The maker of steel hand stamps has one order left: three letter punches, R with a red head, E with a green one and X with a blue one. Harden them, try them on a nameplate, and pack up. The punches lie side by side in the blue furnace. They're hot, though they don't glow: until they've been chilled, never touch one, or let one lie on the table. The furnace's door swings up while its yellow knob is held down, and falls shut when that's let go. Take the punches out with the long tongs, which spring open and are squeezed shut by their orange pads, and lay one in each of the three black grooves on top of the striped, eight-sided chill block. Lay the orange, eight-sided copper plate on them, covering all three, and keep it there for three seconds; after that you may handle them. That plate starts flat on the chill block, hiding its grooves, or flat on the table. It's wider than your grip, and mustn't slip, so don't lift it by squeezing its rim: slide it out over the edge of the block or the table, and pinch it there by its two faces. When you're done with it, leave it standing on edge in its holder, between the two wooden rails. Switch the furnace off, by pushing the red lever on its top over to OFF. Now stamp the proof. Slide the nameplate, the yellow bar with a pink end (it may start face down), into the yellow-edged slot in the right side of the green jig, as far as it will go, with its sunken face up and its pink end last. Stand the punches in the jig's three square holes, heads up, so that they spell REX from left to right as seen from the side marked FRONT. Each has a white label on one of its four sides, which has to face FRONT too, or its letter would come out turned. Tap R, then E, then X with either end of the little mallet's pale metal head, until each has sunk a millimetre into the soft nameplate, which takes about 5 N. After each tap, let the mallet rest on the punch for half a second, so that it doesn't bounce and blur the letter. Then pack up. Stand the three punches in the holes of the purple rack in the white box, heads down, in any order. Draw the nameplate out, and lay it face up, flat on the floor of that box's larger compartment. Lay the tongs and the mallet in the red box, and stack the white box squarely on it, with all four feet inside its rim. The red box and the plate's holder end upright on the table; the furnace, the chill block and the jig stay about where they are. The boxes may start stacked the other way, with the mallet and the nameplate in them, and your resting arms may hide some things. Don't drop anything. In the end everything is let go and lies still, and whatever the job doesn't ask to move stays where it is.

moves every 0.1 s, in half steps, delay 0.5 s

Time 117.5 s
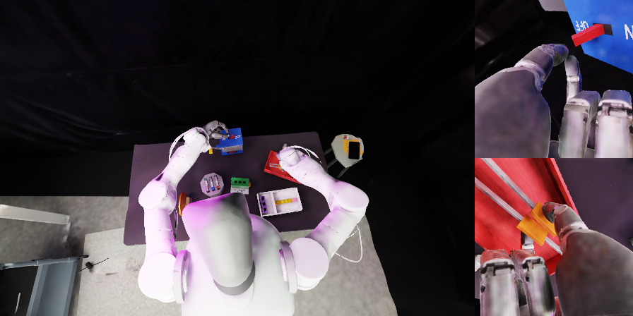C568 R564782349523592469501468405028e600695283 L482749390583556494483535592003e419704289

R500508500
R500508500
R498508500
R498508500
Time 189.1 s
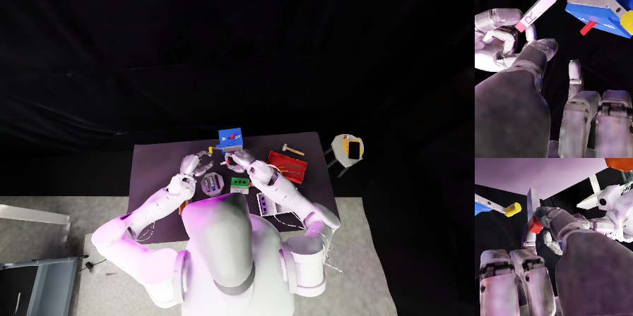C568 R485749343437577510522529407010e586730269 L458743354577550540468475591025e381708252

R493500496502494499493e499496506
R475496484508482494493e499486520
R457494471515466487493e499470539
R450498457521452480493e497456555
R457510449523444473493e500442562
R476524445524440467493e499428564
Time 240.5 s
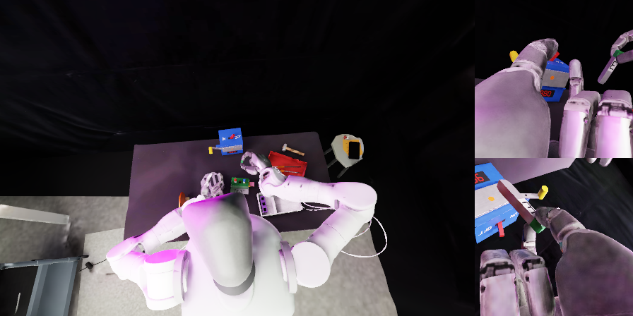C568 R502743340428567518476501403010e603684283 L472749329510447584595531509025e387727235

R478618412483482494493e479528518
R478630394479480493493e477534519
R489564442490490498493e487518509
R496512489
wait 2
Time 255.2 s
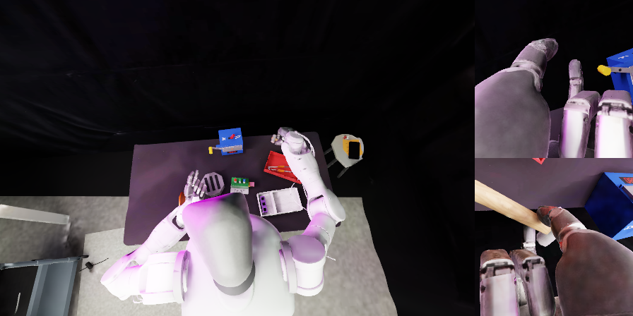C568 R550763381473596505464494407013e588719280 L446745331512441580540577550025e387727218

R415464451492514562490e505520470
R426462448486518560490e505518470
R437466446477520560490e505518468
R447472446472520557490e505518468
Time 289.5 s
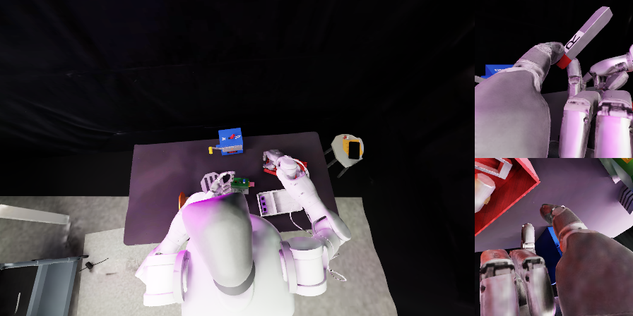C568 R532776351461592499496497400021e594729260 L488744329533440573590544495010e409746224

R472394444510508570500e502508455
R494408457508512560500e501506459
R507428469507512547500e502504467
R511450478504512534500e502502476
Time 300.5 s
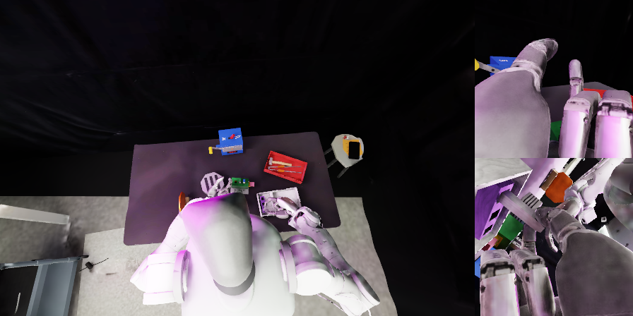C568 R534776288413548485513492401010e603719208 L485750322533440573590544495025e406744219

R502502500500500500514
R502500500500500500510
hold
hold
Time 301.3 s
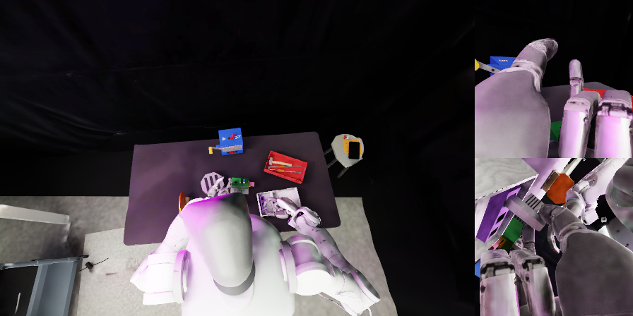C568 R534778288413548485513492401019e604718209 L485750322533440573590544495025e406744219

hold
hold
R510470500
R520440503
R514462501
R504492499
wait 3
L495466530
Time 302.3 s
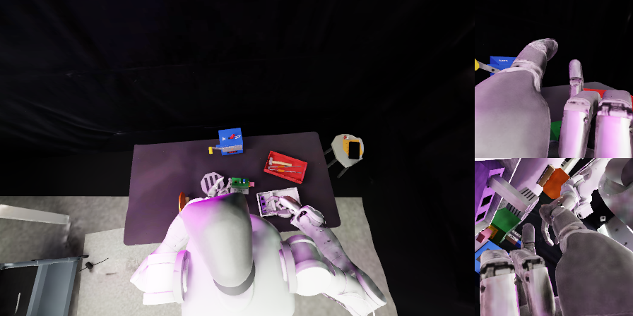C568 R537771289413548485513492401019e606715208 L485750322533440573590544495025e406744219

L490430559
L495450540
L500486510e488494516
Le487492509
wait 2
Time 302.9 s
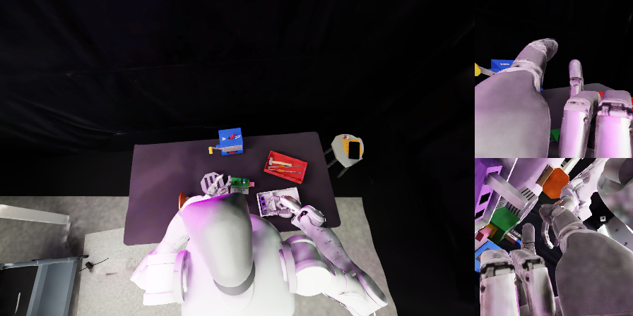C568 R537770289413548485513492401019e606714208 L484745327533440573590544495025e406744221

L502502500501502502500e500500502
L509504498504502507500e496498507
L519506498507504514500e495496513
L527510498511504521500e495496519
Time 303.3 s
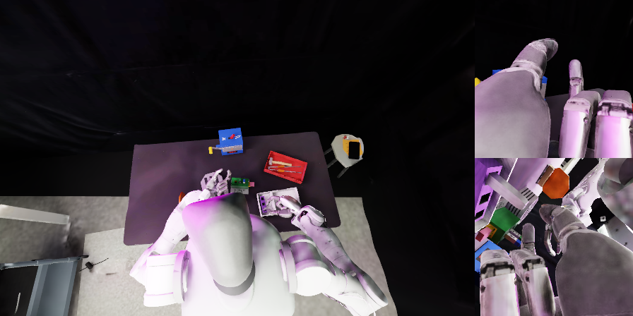C568 R537770289413548485513492401019e606714208 L484741330533440573590544495025e404743225

L533514498516506528500e494496525
L538518497521508534500e493494531
L538520497524508539500e492490535
L537522499529508544500e491488537
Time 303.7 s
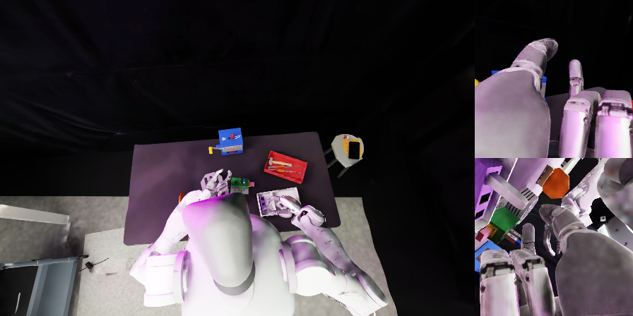C568 R537770289413548485513492401019e606714208 L485742330536440571588547495025e404743226

L537526499534508547500e490486541
L535526498538508548500e490484543
L531528499541510551500e489480545
L525528500545510552500e487478544
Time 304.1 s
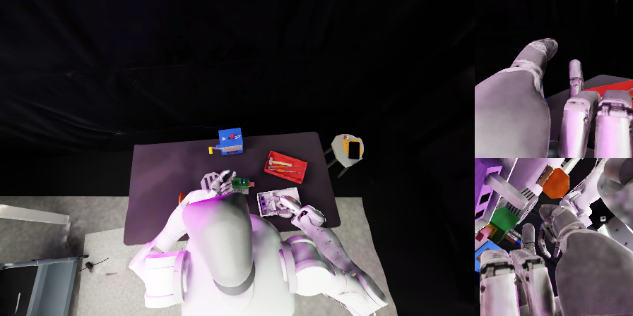C568 R537770289413548485513492401019e606714208 L492746329553441561575566499025e403742232

L518526500550510551500e487474544
L514526501552512551500e487472544
L509526504553514552500e488470542
L505524505554514550500e488470540
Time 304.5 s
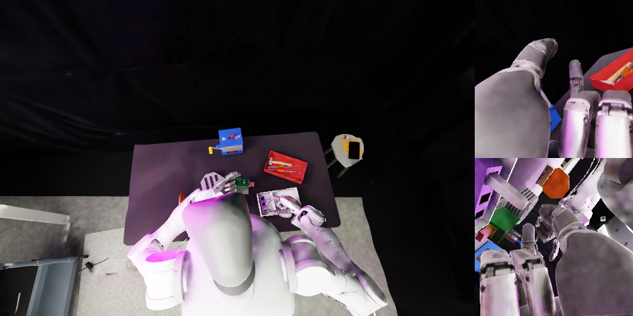C568 R537770289413548485513492401019e606714208 L499752329576450543548586516025e401739240

L499522504555516546500e487468536
L496520501555518544500e488466534
L492520500553518544500e488466532
L489520502550518541500e489466528
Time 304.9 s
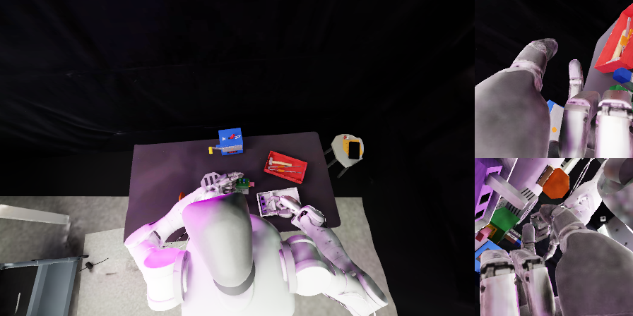C568 R537770289413548485513492401019e606714208 L502758331594472520516587546025e398734249

L487520501547520536500e490468524
L484518500544520533500e491470522
L484518498540518532500e490470518
L484516498535516527500e492474515
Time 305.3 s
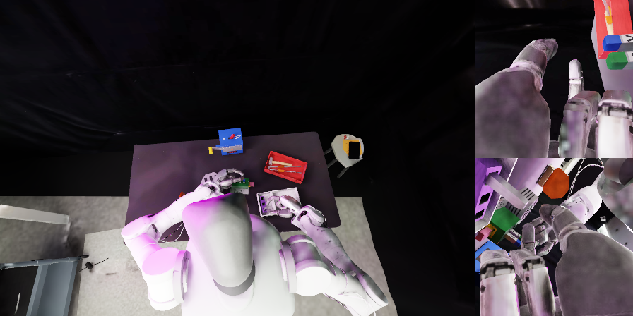C568 R537770289413548485513492401019e606714208 L501762332600501502498563578025e396727257

L484514498527514523500e493478511
L485512501523512518500e494482509
L487508501516510512500e496486507
L492506500508506508500e497492503
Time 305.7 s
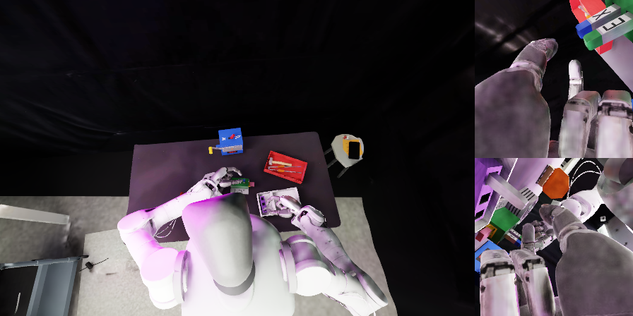C568 R537770289413548485513492401019e606714208 L498765333596528493498532595025e394721262

L496504501e498496501
hold
hold
hold
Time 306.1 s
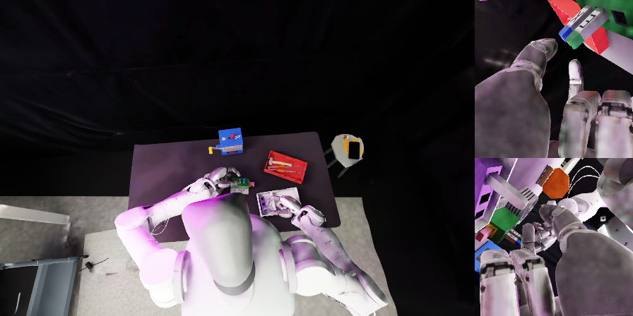C568 R537770289413548485513492401019e606714208 L496766333589544490504513599025e393716264

hold
L500504500500498500500
L500506498500496502500
L502506499500494502500
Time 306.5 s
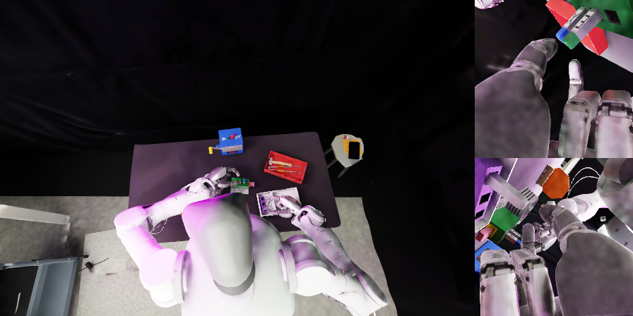C568 R537770289413548485513492401019e606714208 L495767333588546490506511599025e393716265

L502506499
L503508497500496500500
L500506498
L502504499
L504504501
L504506499
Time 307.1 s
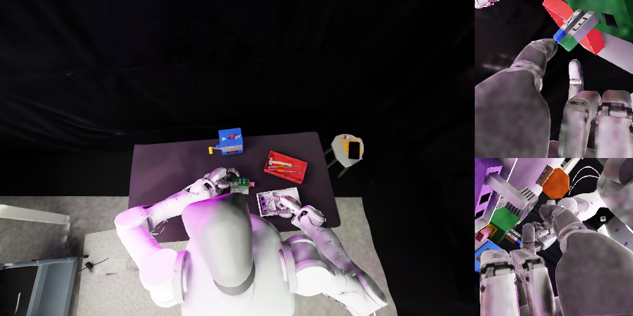C568 R537770289413548485513492401019e606714208 L495768333588547492503511599025e393716265

L504506499
L504506499
L502504500
L502504500
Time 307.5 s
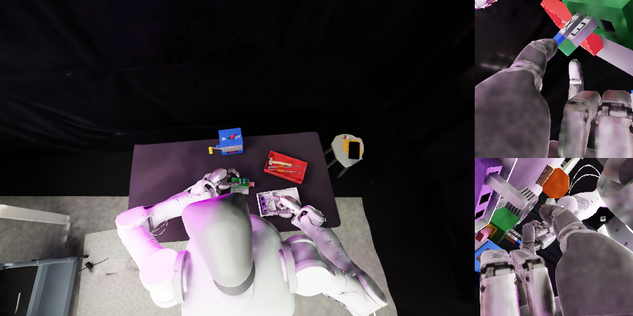C568 R537770289413548485513492401019e606714208 L496769332588547494501511599025e393717265

L504506499
L504506499
L504506499
L504506499
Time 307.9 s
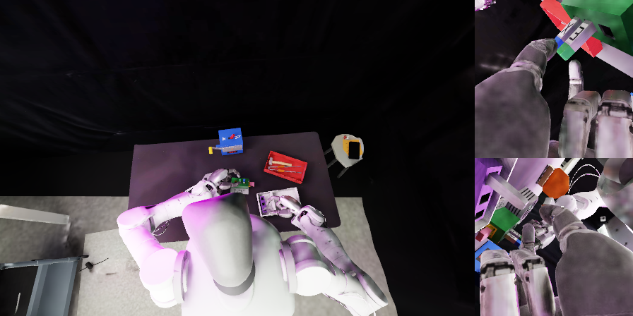C568 R537770289413548485513492401019e606714208 L496770332588547494501511599025e394717265

L504504499
L502500500502500500474
L500500500502500500474
L500500500500500500493
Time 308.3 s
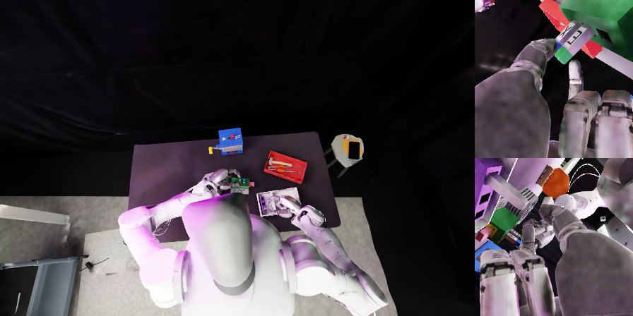C568 R537770289413548485513492401019e606714208 L497771332588547494501512599025e395718265

L500500500500500500493
L500500500500500500493
hold
hold
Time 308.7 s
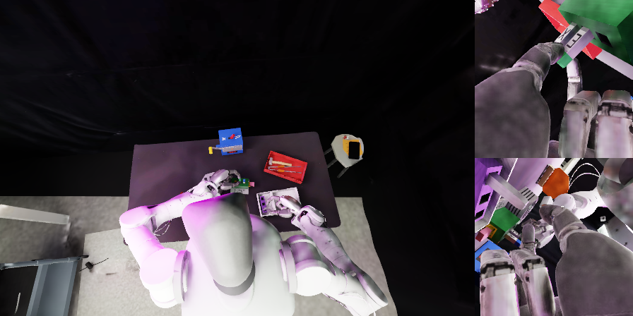C568 R537770289413548485513492401019e606714208 L498772332588547494501511599010e395718266

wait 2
L500464500
L500428500
L500418500
L498422501
L498424501
L498424501
L500456502
L500488502
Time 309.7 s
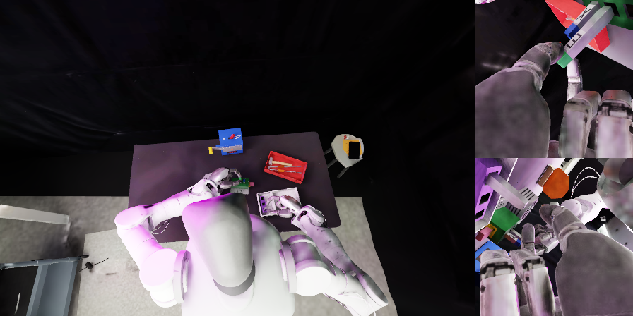C568 R537770289413548485513492401019e606714208 L498762332588547494501511599010e392715265

hold
hold
L500502500498498500493e500502500
L505502497491498496493e502508499
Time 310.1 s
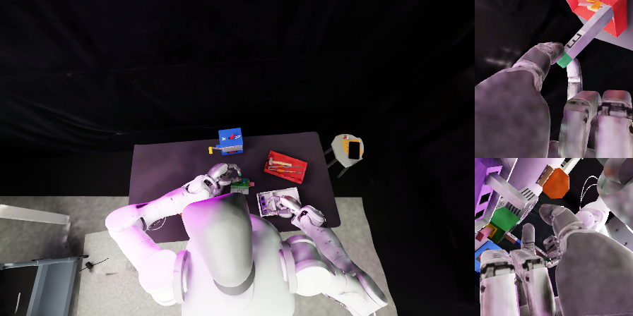C568 R537770289413548485513492401019e606714208 L498747332588547494501511599010e389709265

L512500495484496488493e505516497
L516502492477494484493e510524494
L521502489468494478493e510530492
L524502487461494474493e513536489
L524500485458492469493e516542485
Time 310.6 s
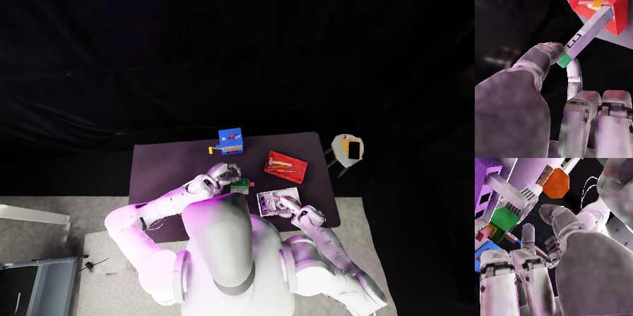C568 R537770289413548485513492401019e606714208 L498747332588546494500513599010e389709265

L525498483453490466493e517546479
L524494485447492463493e520548476
L522490487444492458493e521550470
L515488489443490454493e523552464
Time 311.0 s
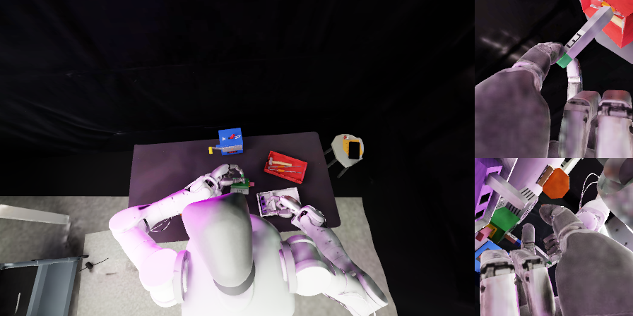C568 R537770289413548485513492401019e606714208 L502748330594532490500532595010e391714263

L508486492442490451493e522550458
L501484496442490449493e523548454
L491484502443488447493e524546450
L480486508445488448493e525542446
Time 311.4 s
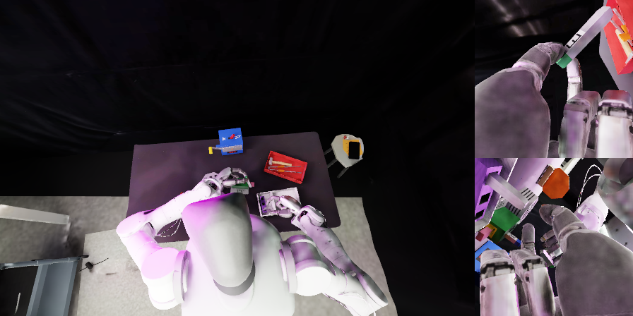C568 R537770289413548485513492401019e606714208 L507748326599501490507564577010e394724259

L471490512448488449493e524538444
L461492516451486447493e524532444
L453498518455484448493e522528443
L447504516460484453493e519522445
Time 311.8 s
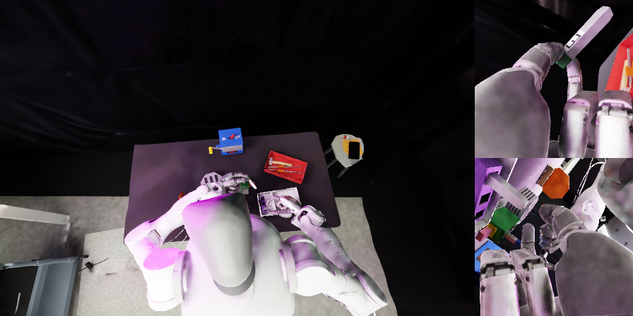C568 R537770289413548485513492401019e606714208 L509745323593463505531584545010e399734250

L445508516465484457493e518518449
L445510514470484462493e517514455
L450512511475486467493e514510460
L457512508481488475493e512508468
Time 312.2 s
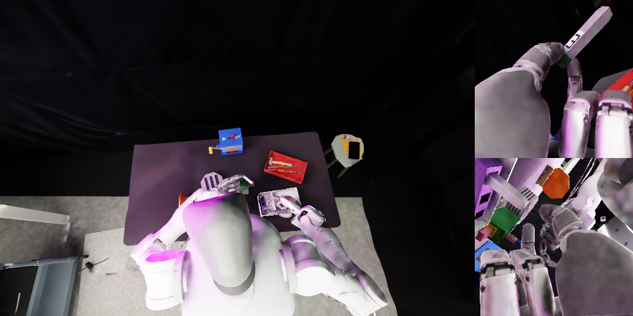C568 R537770289413548485513492401019e606714208 L503742325570437533561577518010e404742238

L468512505488492483493e508504475
L481506502493496488493e505502487
L494502501497498495493e501500494
hold
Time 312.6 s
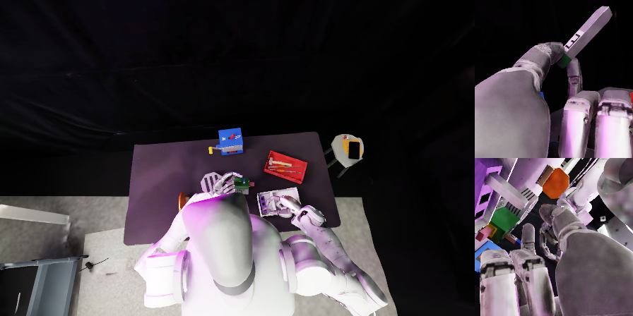C568 R537770289413548485513492401019e606714208 L493743328544430557580559510010e408745228

hold
hold
hold
R492496506501500502500e499506504
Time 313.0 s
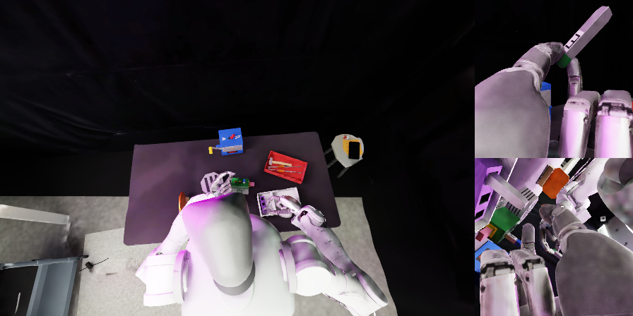C568 R537770289413548485513492401019e606714208 L487744329533431564586550510010e409746224

R475484527509504506500e497516514
R455466553518508512500e494530527
R434446569522510520500e490540543
R422430578525510524500e487546554
R418418579527510525500e484546566
R416408575527510525500e483542572
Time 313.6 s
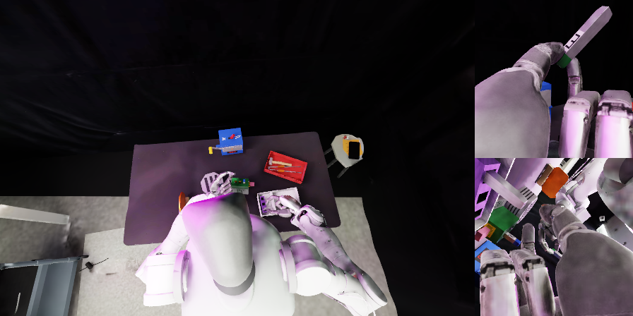C568 R536770290413547486513493401019e606715209 L487744329533431564586550510010e409746224

R421406565525508526500e482536574
R430410553521508524500e483528572
R441422540516506520500e485518562
R455440524511502515500e488510551
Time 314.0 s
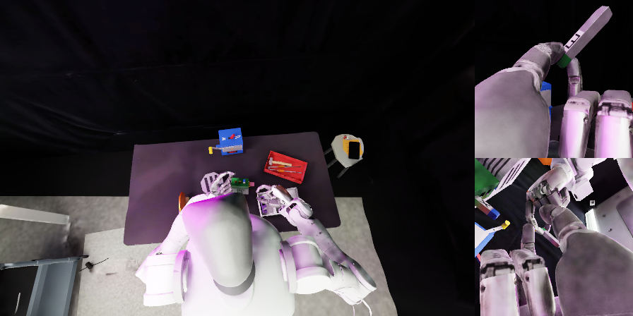C568 R521758305406534499505511401019e604723219 L487744329533431564586550510010e409746224

R474464514506502508500e493504529
R490484506e497502512
R498496501
hold
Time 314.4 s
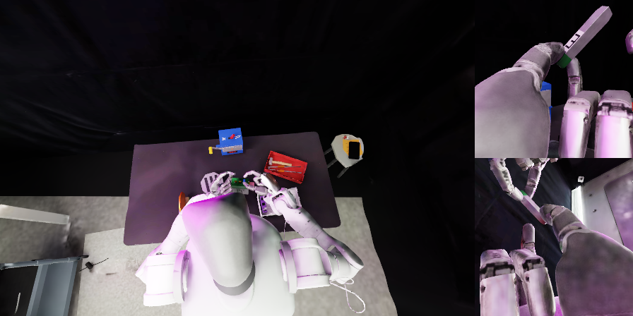C568 R504740318402516510495528404019e600730233 L487744329533431564586550510010e409746224

hold
hold
R496500501500500500511
R489502504500500498511
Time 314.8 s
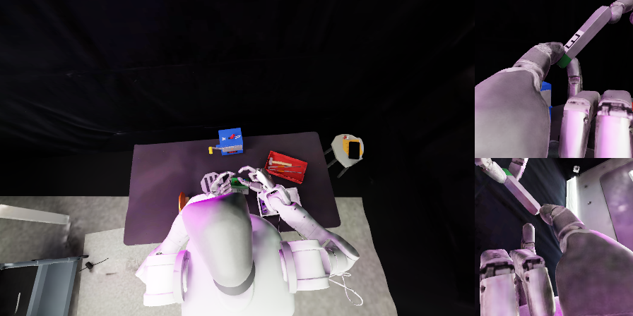C568 R500734320401511511493531405019e599731239 L487744329533431564586550510010e409746224

R487502503500500498507
R489500504
R489500504500500498500
R491500502
R494500501
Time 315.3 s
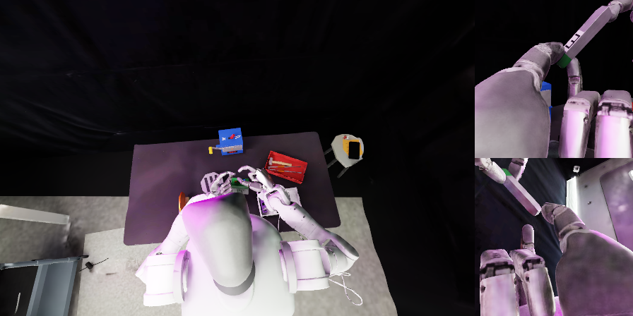C568 R499734320401511511493531405026e599731239 L487744329533431564586550510010e409746224

R494502501
R494502501
R494500501
R492500500
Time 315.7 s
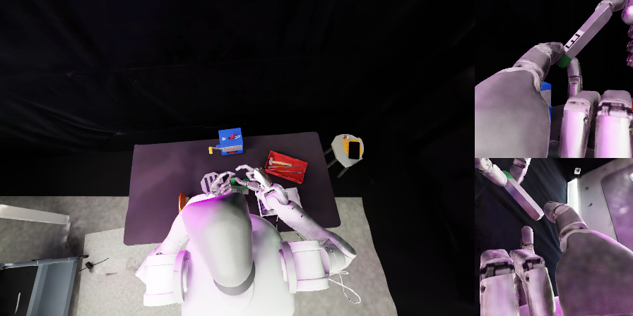C568 R497734321401512512493532405030e597733241 L487744329533431564586550510010e409746224

R492502500
R493502503
R493502503
R492500500
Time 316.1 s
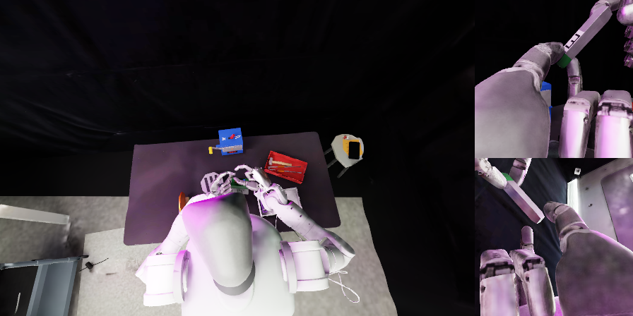C568 R495734321401512512493532405030e596733241 L487744329533431564586550510010e409746224

R494500501
R494500501
R494502501
R496502501
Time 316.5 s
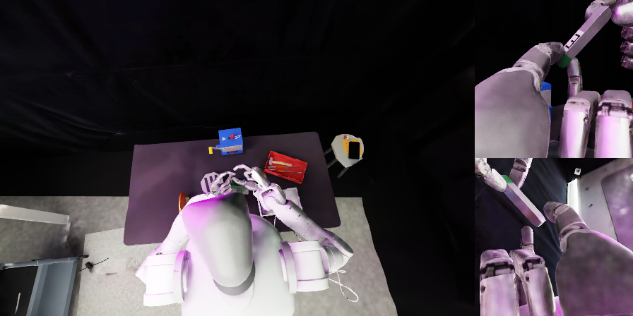C568 R494734322401512512493532405030e595734242 L487744329533431564586550510010e409746224

R498500500500500498469
R498500500500500498469
R500500500500498500493
R500500500500498500493
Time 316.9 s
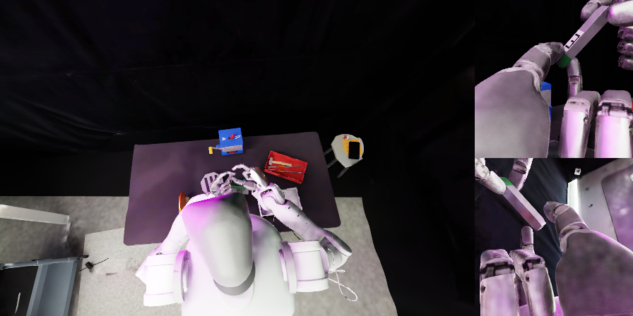C568 R492734322401512512493532405030e595735242 L487744329533431564586550510010e409746224

R500500498500500500493
hold
hold
hold
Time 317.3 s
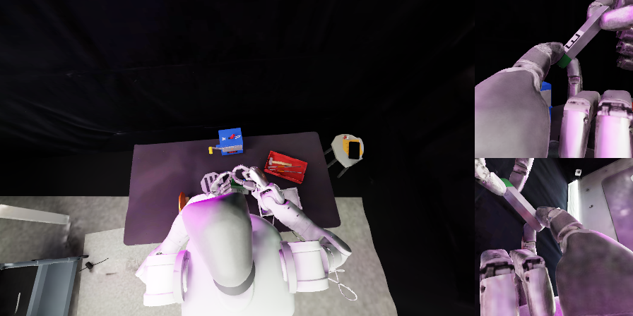C568 R492735322402513512493532405010e594735242 L487744329533431564586550510010e409746224

hold
L500500500500500500520
L500500500500500500520
L500500500500500500514
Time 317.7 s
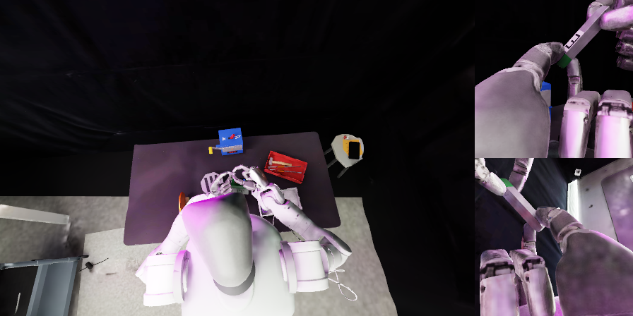C568 R492735322401513511493532405010e594735242 L487744329533431564586550510010e409746224

hold
hold
hold
hold
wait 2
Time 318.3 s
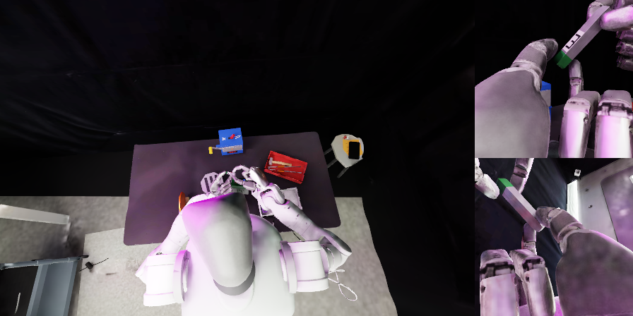C568 R492735322401513511494532405010e594735242 L487744329533431564586550510025e409746223

hold
hold
L492514490e494496490
L481536469e486490474
L478542462e482488471
L489522479e491494486
L499504496
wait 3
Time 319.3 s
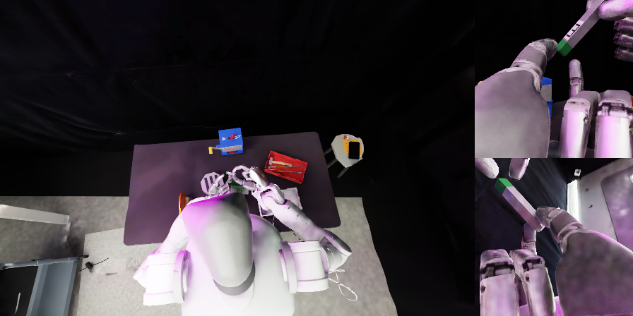C568 R492735322401513511493532405010e594735242 L485749325532431564586550510025e408745221

R528466496
R557430493
R538456495
R509492498
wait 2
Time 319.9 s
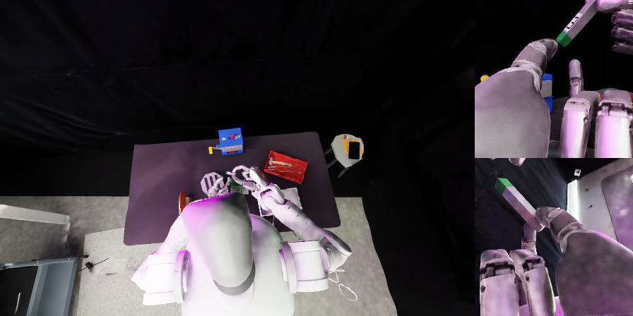C568 R493733322401513511493532405010e595734242 L484750323533431565586550510025e407744219

R511524496496500491493e508492492
R542582487484498472493e528472470
R582642468471496450493e546446451
R611676446462492434493e554426447
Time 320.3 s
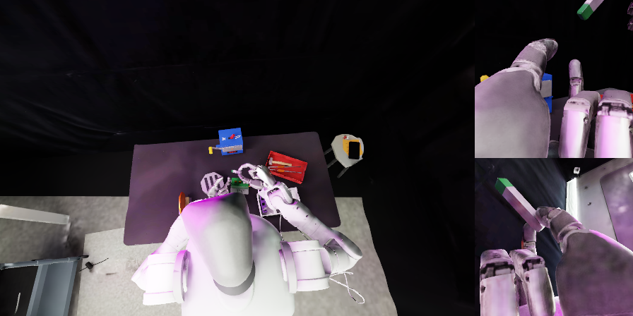C568 R499726321401513511493532405010e602728240 L484750323533431564586550510025e407744219

R622670428459488431493e551418459
R612634428463488440493e539424474
R574580448476490461493e523450489
R530530478491496486493e509480498
R507506497
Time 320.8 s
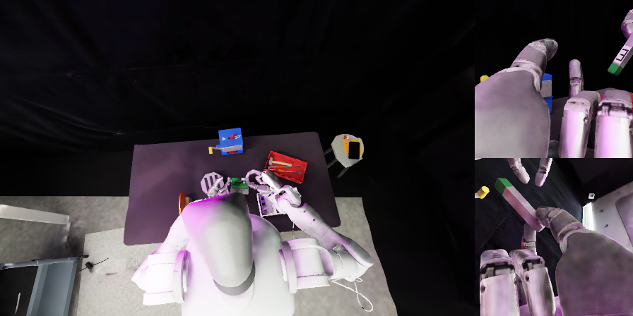C568 R512747316409540505502517402010e608721234 L484750323533431564586550510025e407744219

hold
hold
hold
hold
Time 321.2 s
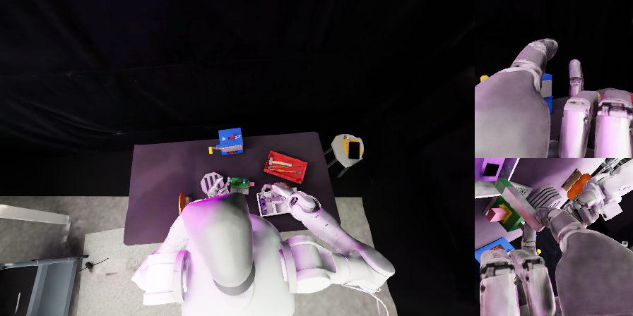C568 R532769304429569487512493401010e615708229 L484750323533431564586550510025e407744219

R499502498
R499504498
R500506498
R500506500
R498506500
R499506498
R500506498
R500506500
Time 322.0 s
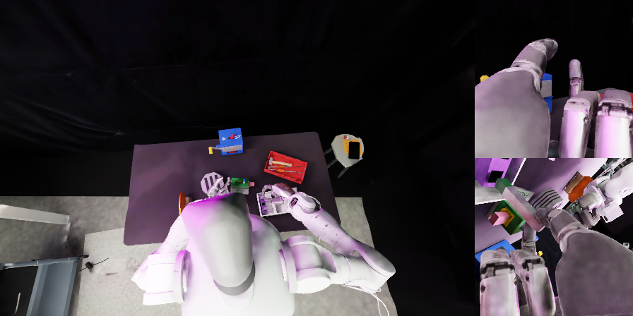C568 R532770303429569487512493401010e615708229 L484750323533431564586550510025e407744219

R500506500
R500506500
R500506500
R500504500
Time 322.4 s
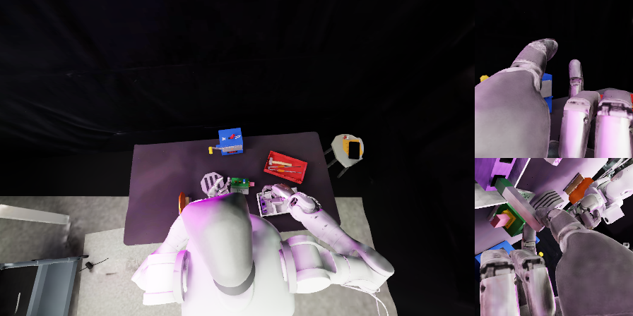C568 R532771303429569487512493401010e615709228 L484750323533431564586550510025e407744219

R500504500
R500506502
R498506501
R498506500
